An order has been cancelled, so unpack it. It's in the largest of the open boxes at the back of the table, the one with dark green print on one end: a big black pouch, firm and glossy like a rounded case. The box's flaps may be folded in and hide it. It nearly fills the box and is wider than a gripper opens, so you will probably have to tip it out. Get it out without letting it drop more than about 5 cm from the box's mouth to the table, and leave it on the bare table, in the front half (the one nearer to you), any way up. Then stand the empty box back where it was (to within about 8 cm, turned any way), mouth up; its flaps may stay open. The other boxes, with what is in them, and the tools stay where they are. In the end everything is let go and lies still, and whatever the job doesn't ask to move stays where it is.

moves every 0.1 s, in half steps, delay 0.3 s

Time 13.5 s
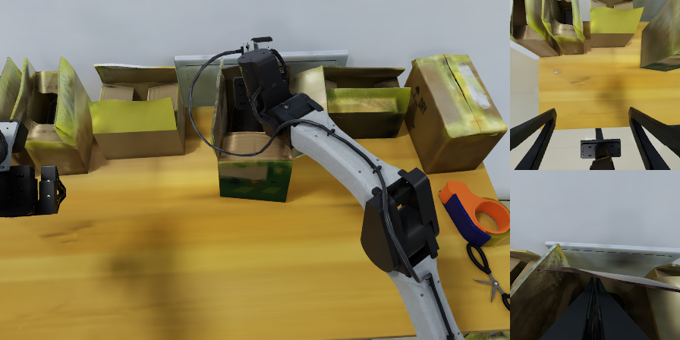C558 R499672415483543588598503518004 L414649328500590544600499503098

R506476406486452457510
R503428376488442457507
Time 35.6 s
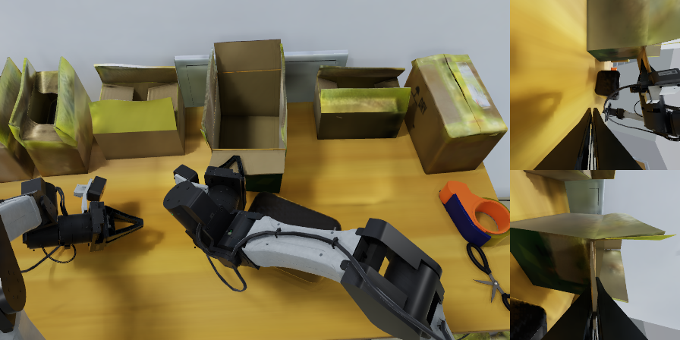C558 R491680365518521596497403522002 L442702341589537525538408501004

R525518510501508494498
R516518505499504494498
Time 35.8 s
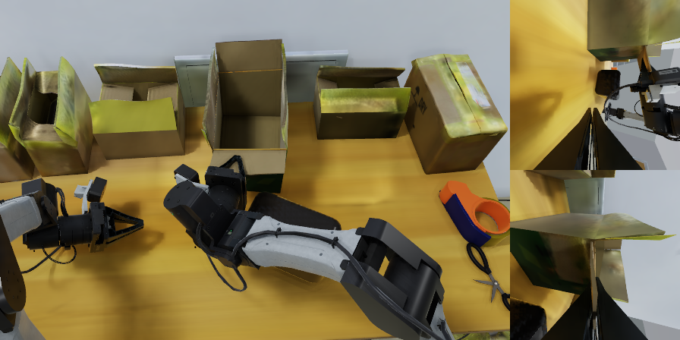C558 R492680366519521596497403522002 L442703340589537525538408501004

R508518503499502494498
R504518500
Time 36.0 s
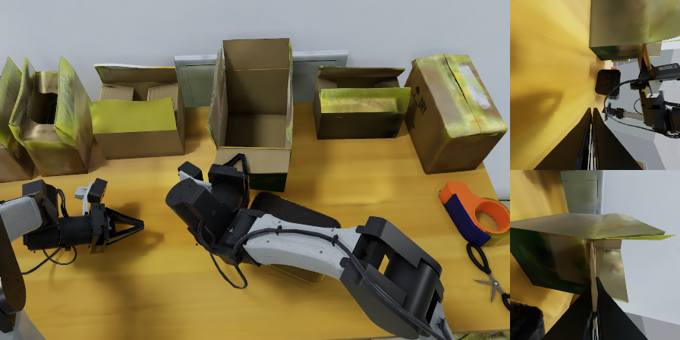C558 R494680367522520595497402521002 L442703340589537525538407502004

R504518500496500496498
R502516500496498496498
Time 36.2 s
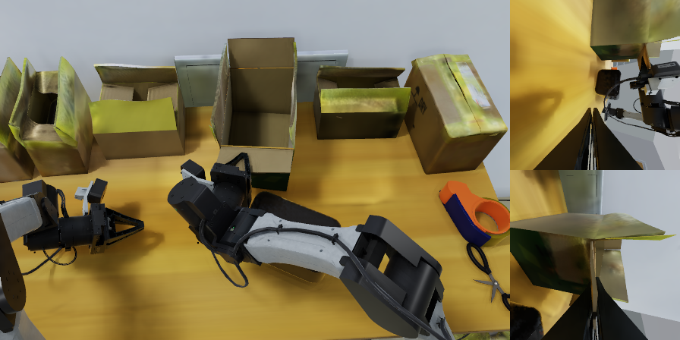C558 R495680367524519595498402520002 L442703340589537525538407503004

R500516500496498496498
R502516500496498496498
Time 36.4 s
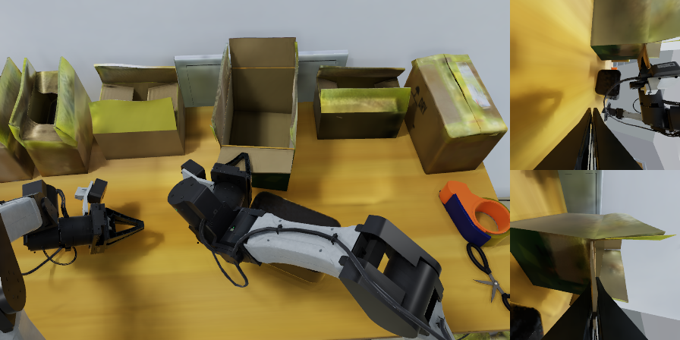C558 R495680367524519595498402520002 L442703340589537525538407503004

R502516500496498496535
R502516500496498496535
R496510500496498498521
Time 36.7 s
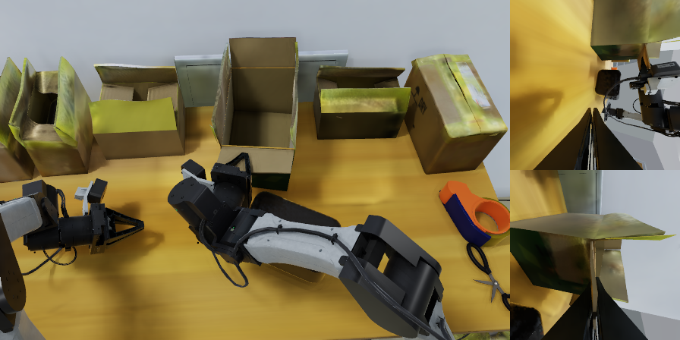C558 R495680367524519595498402520002 L442703340589537525538407503004

R484486495500494504500
R484486497500494504500
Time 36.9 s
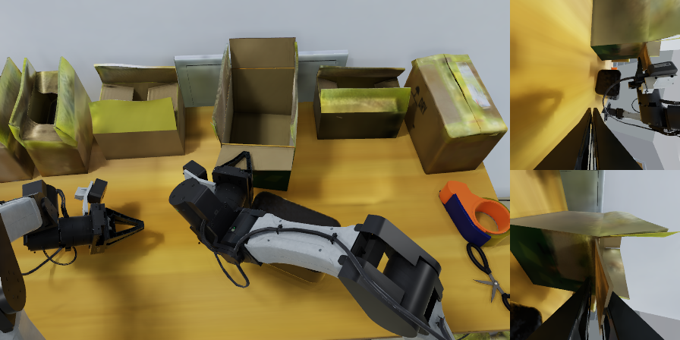C558 R496683367526519595496402521025 L442703340589537525538407503004

R484486497500494504500
R484486497500494504500
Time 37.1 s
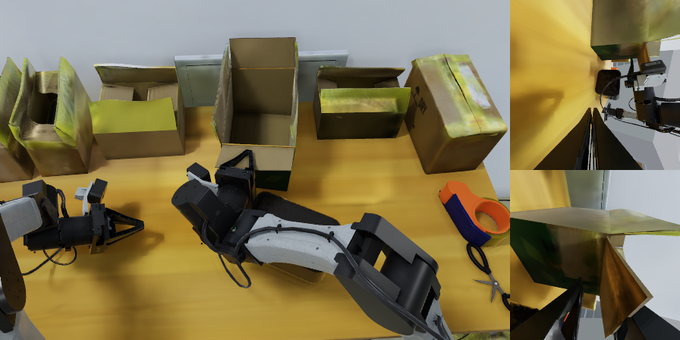C558 R497684368527519594494403522036 L442703340589537525538407503004

R486486497500494504500
R484484482499492506500
R483480466499490506500
R475472425499482508500
R468466391501474512500
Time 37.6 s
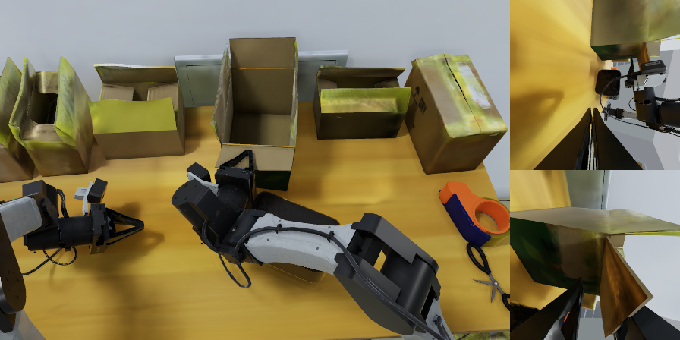C558 R497684368527519594494403522036 L442703340589537525538407503004

R465460392503476516500
R473456415504482518500
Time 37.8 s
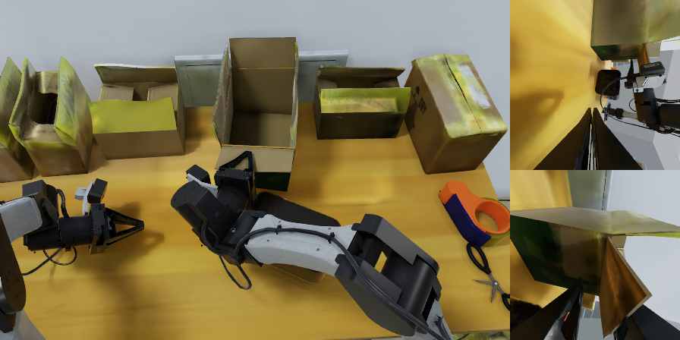C558 R497685366526520594492403523036 L442703340589537525538407503004

R492464455505492516500
R504472480505498514500
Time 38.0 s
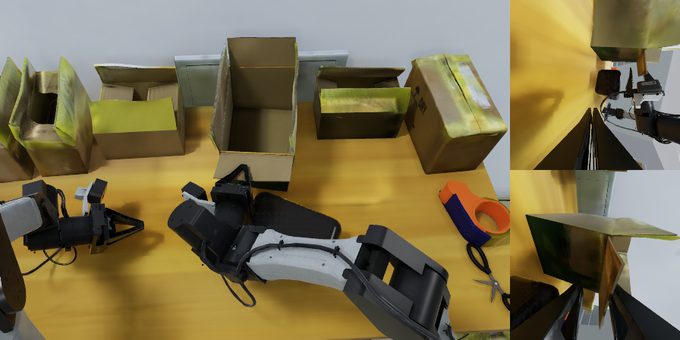C558 R494684357519522596489404524036 L442703340589537525538407503004

R507474491505500514500
R505472492505500514500
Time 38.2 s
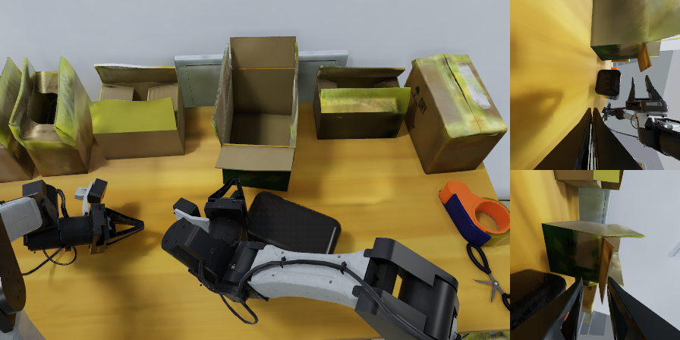C558 R491682351514522597489403523036 L442703340589537525538407503004

R505468494505500514500
R503466494505502514500
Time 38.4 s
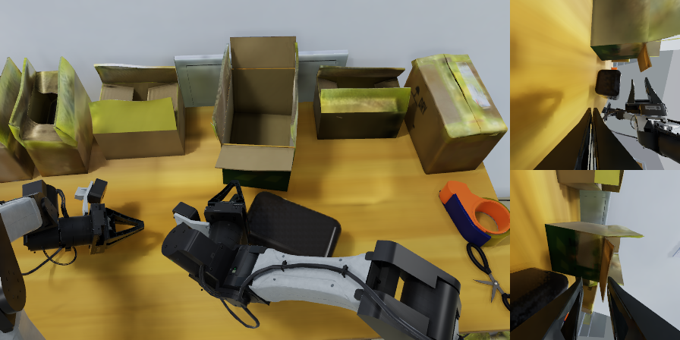C558 R491683349512522597489403524036 L442703340589537525538407503004

R500468496505502514500
R500482496503502508500
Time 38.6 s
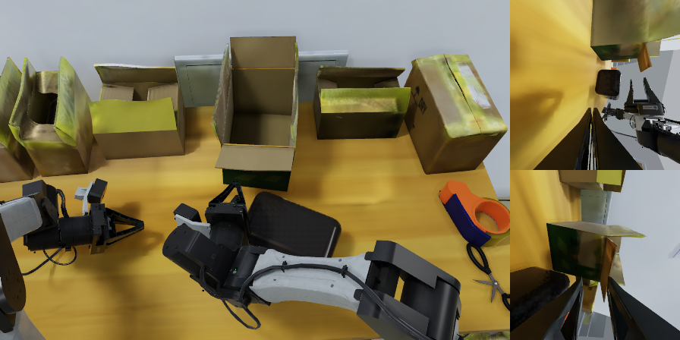C558 R491683349512523597489404524036 L442703340589537525538407503004

R498492498
R498496498
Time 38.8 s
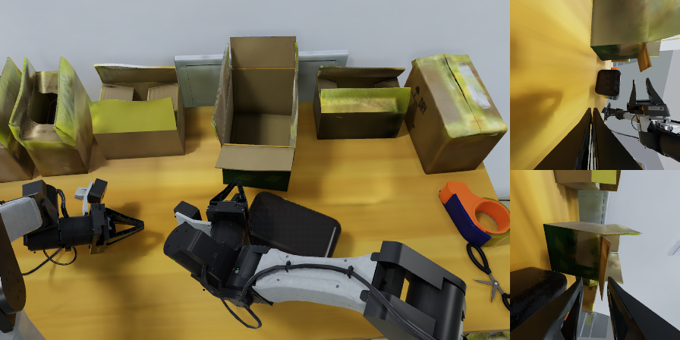C558 R492681349512522597492403523036 L442703340589537525538407503004

hold
R500496500
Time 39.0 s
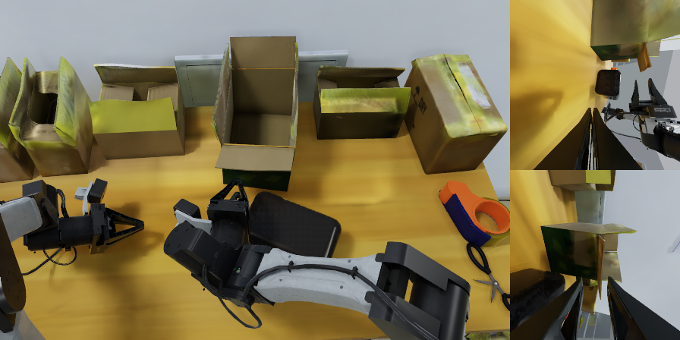C558 R492680349511522597495403522036 L443703340589537525538407503004

R500494502
R500494502
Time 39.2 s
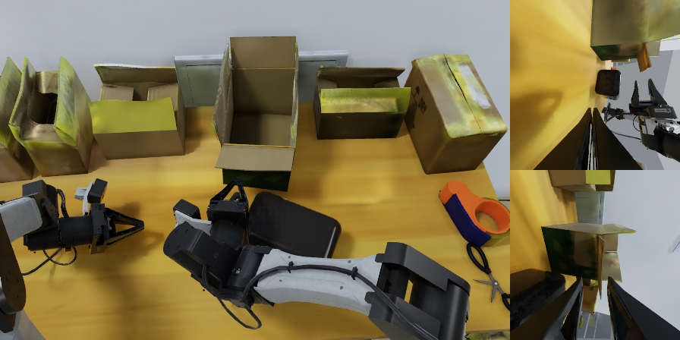C558 R492680349511522597495403523036 L443703340589537525538407503004

R500494502
R498496502
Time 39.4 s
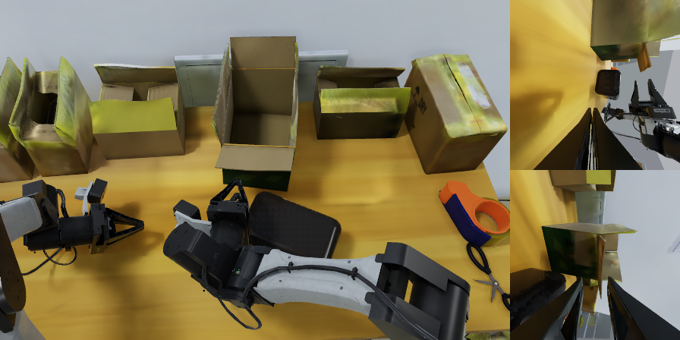C558 R492680348511522597495403523036 L443703340589537525538407503004

hold
hold
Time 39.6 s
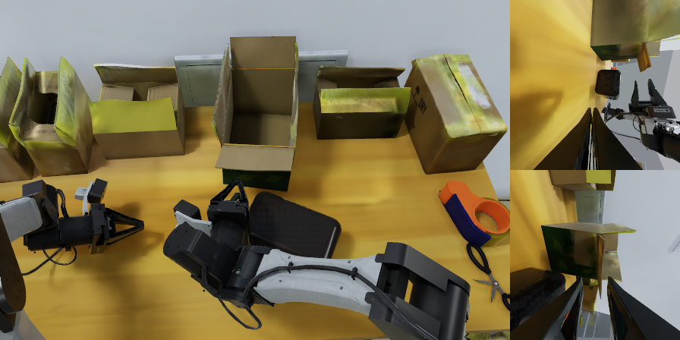C558 R492680348512522597495403522036 L443703340589537525538407503004

hold
hold
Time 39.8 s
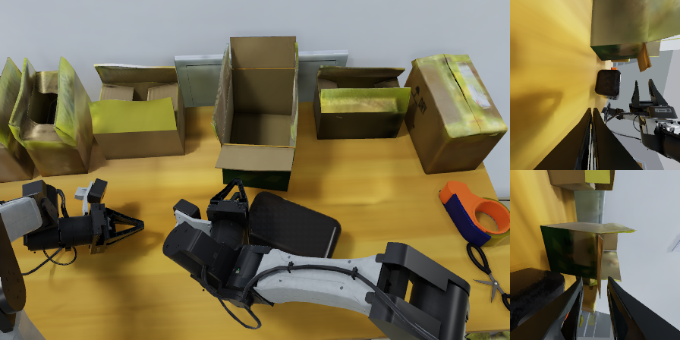C558 R492679349512521597495403522036 L443703340589537525538407503004

hold
hold
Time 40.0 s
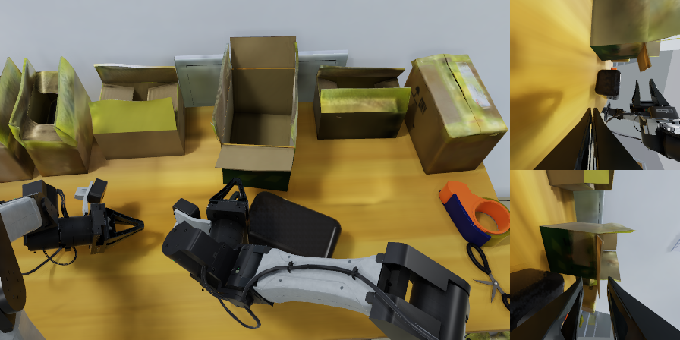C558 R492679349512521597495403522036 L443703340589537525538407503004

hold
hold
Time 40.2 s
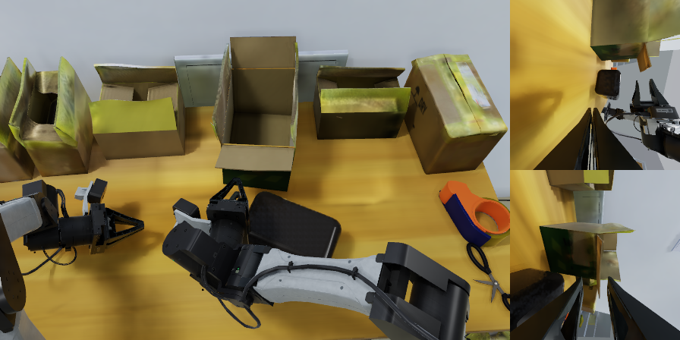C558 R492679349512521597495403522036 L443703340589537525538407503004

hold
hold
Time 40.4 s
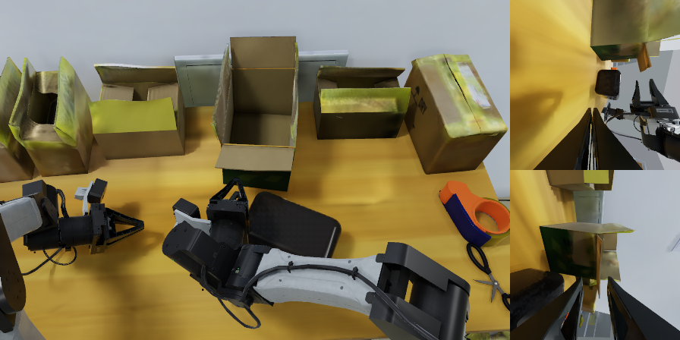C558 R492679349512521597495403522036 L443703340589537525538407503004

hold
hold
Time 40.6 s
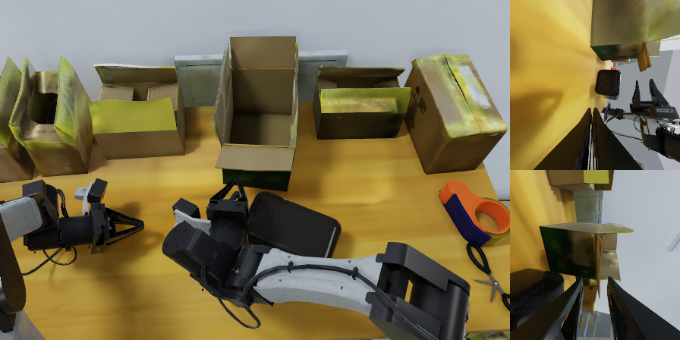C558 R492679349512521597495403522036 L443703340589537525538407503004

hold
hold
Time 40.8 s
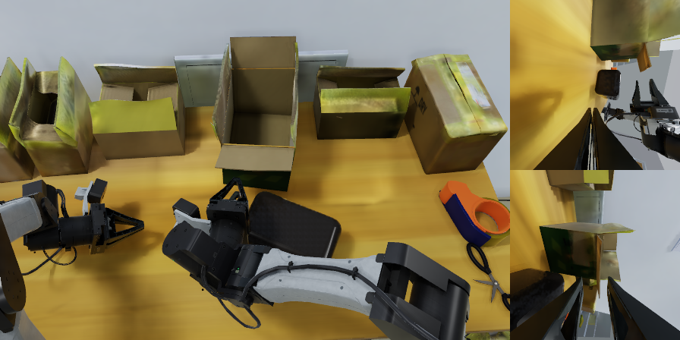C558 R492679349512521597495403522036 L443703340589537525538407503004

hold
hold
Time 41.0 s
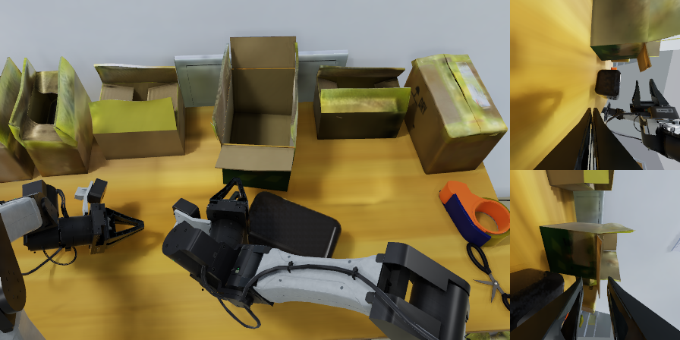C558 R492679349512521597495403522036 L443703340589537525538407503004

done
